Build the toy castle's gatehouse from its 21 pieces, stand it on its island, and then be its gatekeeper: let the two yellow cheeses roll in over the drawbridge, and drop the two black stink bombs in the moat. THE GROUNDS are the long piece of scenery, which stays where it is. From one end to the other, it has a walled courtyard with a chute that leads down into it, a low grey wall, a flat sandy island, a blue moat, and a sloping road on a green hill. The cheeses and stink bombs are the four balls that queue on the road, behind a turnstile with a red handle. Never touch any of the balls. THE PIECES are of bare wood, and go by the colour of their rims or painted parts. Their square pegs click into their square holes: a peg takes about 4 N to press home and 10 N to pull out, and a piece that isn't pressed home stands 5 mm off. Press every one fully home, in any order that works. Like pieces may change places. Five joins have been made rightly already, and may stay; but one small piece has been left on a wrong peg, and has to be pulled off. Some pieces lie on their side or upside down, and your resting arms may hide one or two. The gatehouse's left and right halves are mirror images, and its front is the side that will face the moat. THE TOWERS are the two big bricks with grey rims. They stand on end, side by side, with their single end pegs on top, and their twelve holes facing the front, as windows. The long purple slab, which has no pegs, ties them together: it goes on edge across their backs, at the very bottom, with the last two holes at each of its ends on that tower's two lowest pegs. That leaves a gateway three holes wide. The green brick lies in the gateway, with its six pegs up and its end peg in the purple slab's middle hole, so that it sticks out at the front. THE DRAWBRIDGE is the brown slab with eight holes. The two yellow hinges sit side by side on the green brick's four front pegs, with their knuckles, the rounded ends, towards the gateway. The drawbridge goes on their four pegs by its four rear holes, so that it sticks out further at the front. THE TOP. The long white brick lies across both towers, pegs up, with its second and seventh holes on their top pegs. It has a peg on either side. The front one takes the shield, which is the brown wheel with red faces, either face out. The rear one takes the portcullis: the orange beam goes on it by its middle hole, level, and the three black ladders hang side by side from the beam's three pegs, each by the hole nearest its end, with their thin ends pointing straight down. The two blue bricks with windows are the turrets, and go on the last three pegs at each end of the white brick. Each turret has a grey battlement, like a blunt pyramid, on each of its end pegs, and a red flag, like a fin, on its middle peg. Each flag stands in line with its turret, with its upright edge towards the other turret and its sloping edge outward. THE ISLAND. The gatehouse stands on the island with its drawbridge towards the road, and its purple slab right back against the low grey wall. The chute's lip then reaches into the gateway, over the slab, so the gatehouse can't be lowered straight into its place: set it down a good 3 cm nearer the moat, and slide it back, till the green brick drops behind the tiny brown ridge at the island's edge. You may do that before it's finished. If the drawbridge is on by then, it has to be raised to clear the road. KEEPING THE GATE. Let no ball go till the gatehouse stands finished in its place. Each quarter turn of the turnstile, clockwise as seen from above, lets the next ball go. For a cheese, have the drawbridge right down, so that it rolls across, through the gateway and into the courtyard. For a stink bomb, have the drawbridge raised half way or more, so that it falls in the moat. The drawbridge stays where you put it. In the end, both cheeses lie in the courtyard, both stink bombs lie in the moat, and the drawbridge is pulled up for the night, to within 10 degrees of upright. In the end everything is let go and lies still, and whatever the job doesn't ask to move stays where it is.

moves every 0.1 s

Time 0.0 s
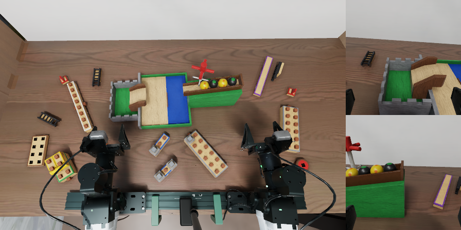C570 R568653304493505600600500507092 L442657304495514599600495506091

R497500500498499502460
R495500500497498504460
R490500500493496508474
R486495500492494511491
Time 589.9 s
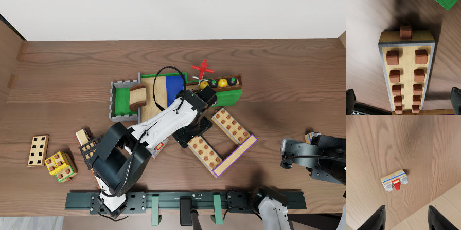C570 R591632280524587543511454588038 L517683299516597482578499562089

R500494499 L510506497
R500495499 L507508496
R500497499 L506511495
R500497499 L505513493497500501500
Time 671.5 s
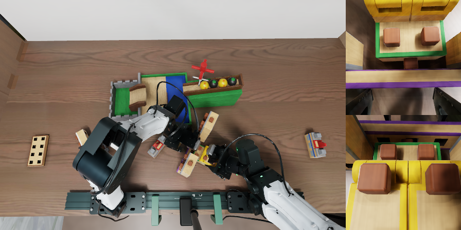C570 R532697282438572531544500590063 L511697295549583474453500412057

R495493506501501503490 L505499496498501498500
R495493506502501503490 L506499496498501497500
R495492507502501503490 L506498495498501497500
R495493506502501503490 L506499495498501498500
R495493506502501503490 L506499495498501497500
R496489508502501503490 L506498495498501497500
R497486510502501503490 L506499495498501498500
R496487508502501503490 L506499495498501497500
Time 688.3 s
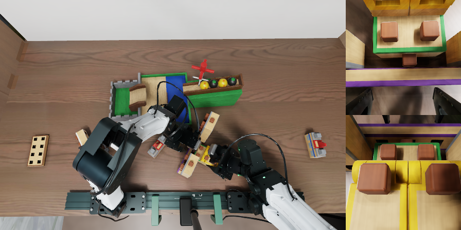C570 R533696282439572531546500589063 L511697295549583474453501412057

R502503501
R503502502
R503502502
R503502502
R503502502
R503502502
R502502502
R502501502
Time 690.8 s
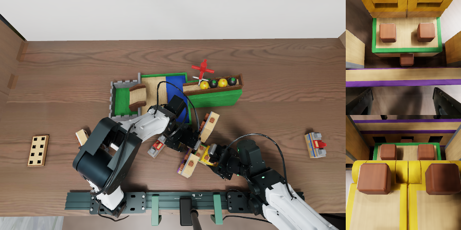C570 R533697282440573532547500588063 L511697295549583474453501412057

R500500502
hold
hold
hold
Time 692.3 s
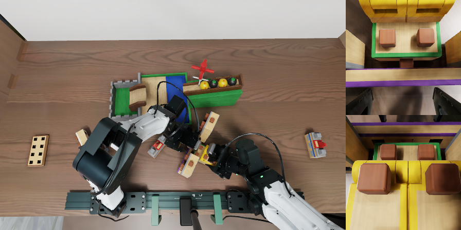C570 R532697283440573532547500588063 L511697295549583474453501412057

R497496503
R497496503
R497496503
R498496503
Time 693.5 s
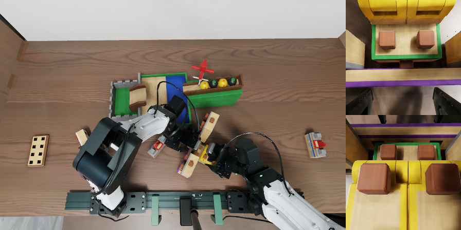C570 R532697283440574532547500588063 L511697295549583474453501412057

R499498502
R499498502
R499498501
R499498501
R499498501
R499498502
R499498502
R499498501
R499498501
R500498501
R500498501
R495497504502499503490 L502499498499501499500
R490497506503499505490 L504498497498501498500
R486490507504497507490 L508496494497502495500
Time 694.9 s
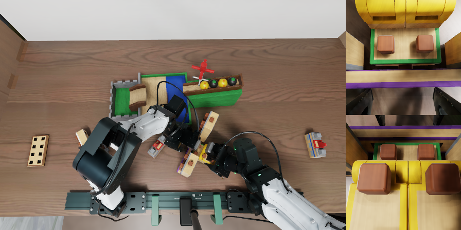C570 R531697284440573532547500588063 L511697295549583474453501412057

R484482507505496509490 L514493490496503492500
R482477507507494510490 L517491487495504491500
R479472509508493512490 L520490485494505489500
R479472509508493512490 L519491485494505490500
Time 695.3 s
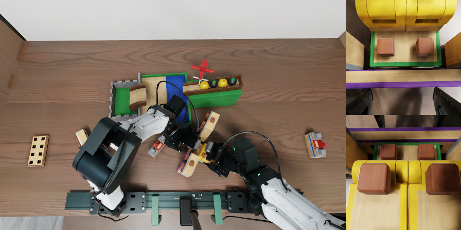C570 R530697284440573533547499588063 L511697295550583474453501412057

R480473508508493512490 L519491486494504490500
R480473508508493512490 L519491486494504490500
R480473508508493512490 L518491485494504490500
R484478506506495510490 L514493488495504492500
R488483504505496508490 L511495491496503494500
R490487503504496506490 L509496493497502495500
R492490502503497505490 L507497494497502496500
R492490502503497505490 L507497494497502496500
R494492501503498505490 L506497495498502497500
R496494500502498504490 L504498496498501498500
R497497499501499503490 L503499497
R499499498501499502490 L502500499499501499500
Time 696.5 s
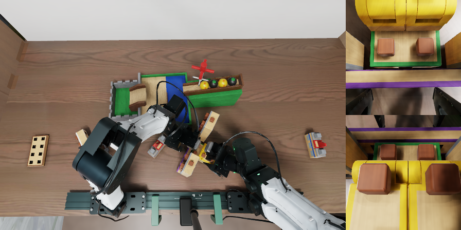C570 R530697284440573533547500588063 L511697295549583474453501412056

R500501498500500501490 L500500499500500500500
R500501498
R500500498
R500500498 L502499498
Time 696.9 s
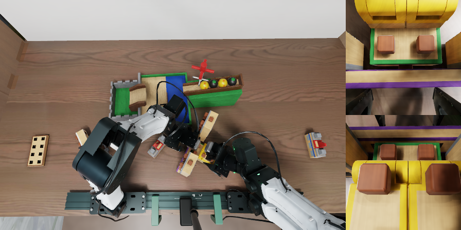C570 R530697284440573533547500588063 L511697296549584475453501412056

R500500498 L502499498
R500500498 L502499498
R500500498 L502499498
L502499498
L502499498
L502499498
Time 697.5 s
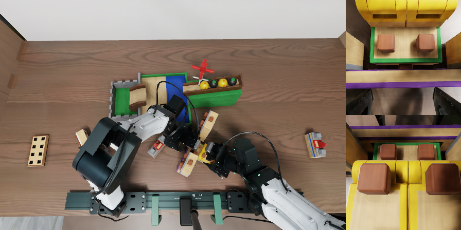C570 R531697284440573533547499588063 L511697296549584475453501412056

L502499498
L502499498
L502499498
R499500498 L501499498
R499500498 L501499498
L501499498
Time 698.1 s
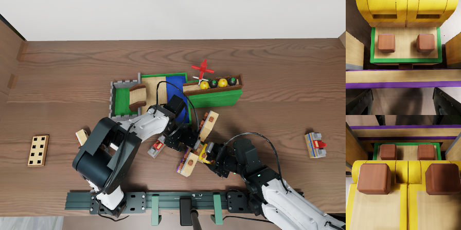C570 R531697284440572533548499588063 L511697296549584475453501412056

L501500498
hold
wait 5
R495498503501498502490 L503499497498501498500
R491495506502497504490 L506498495498502497500
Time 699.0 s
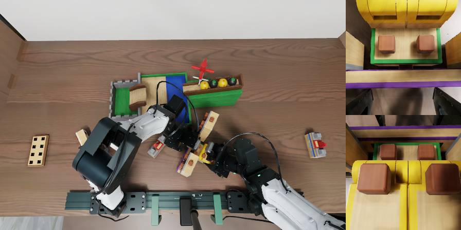C570 R530697284439572533547500588063 L511697296549583475453501412056

R486486508504495507490 L512495491496503494500
R482477510506494509490 L518493486495504491500
R480471511508493510490 L521492484494505490500
R476466514509492512490 L524491482493506488500
R476465515508490510490 L524491482493506488500
R477465514508490510490 L523491482493506488500
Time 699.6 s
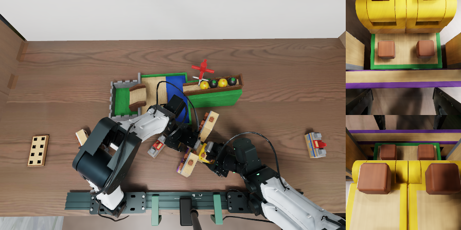C570 R530697284438571533547500589063 L511697295549583474453501412056

R476464515508490510490 L523491482493506488500
R476465515509490510490 L523491483493506488500
R476465515509490510490 L523491483493506488500
R476465515509490510490 L523491483494506488500
R476465515509490510490 L523491483494506488500
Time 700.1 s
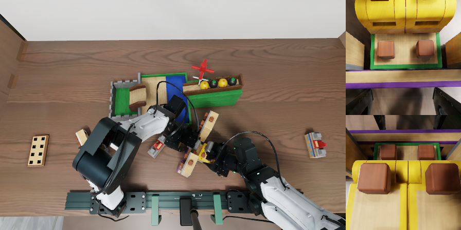C570 R530697284438571532546501589063 L511697295550583474453501412056

R476465515509490510490 L523491483493506488500
R476465515509491510490 L523491483493506489500
R476465515509491510527 L523491483494506489500
R476465515509491510527 L523491483494506488500
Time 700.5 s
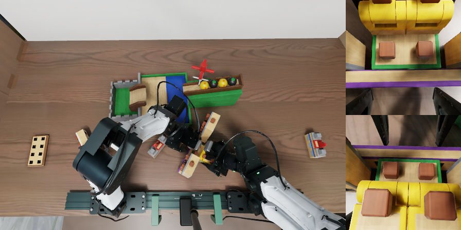C570 R527694286433567531543500590079 L514695294553580472452502413056

R481472513508493507517 L519493485494505490500
R491484509505496503500 L509497491495503495500
R491485509504497503500 L506501493497503498500
R491485509504497502500 L506501493498503498500
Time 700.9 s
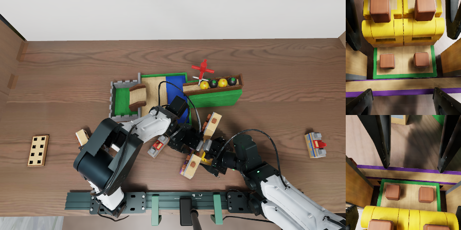C570 R526692286431565531541500591087 L516694293556577470451502413056

R492485509504497502500 L506501493498503498500
R492485509504498503500 L506502493497503499500
R493486510505499502500 L505502493498503499500
R493487511504500502500 L505502494498503499500
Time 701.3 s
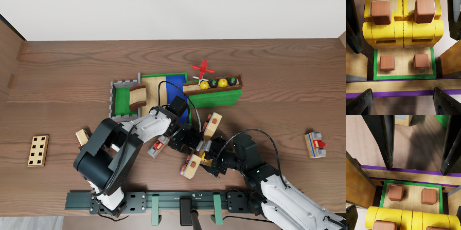C570 R525692286430565529538500592089 L516694292557576469451502413056

R493487511504500502500 L505502494498503499500
R494487511504500502500 L505502494498503499500
R494487511504500502500 L505503494498503499500
R494487511504500502500 L505503494498503499500
R494487511504500502500 L503502496499502500500
R493487511504500502500 L501501498500501500500
R494487511504500502500 L500500500
R494487511504500502500
R494487511504500502500
R494487511504500502500
R494487511504500502500
R494487511504500502500
R494487511504500502500
R494487511504500502500
R494487511504500502500
R494487511504501502500
R494488511503501502500
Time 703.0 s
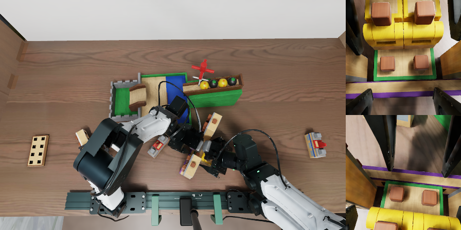C570 R525691285429564529538499593089 L516694292557576469451502413056

R495488511503501502500
R498491511503502500500
R501495511503503498500
R505498511503504496500
R509501510503505495500
R512501508503505495500
R514501506503505495500
R518498504502505495500 L496503504
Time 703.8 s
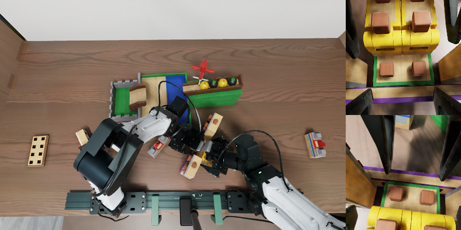C570 R526690285429564530538498593089 L517693291559574468450502413056

R520497501501505495500 L493504506503500503500
R516497503502504495500 L493504506502499503500
R513495505503503495500 L491502508502499503500
R514496504501503495500 L490500508502499503500
